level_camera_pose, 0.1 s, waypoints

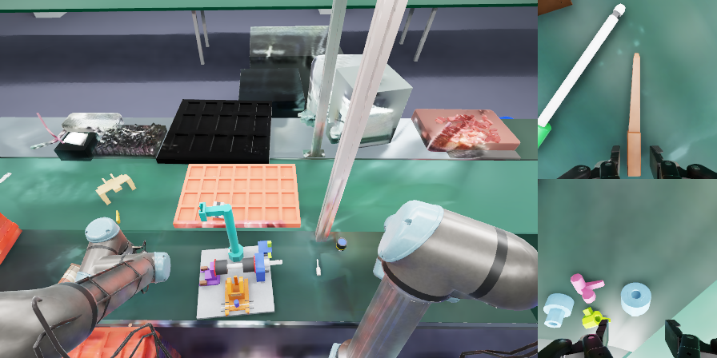R 570 909 519, 67 71 21, -30 0 95, 61. L -451 966 425, 1 100 0, 54 0 84, 34. Camera 974, 0 73 68, 100 0 0
R643727380567571521470500595061 L387741356501600500554500584034

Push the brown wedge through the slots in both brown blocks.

R643727380567571521470501595060 L387742356501600500554500584030
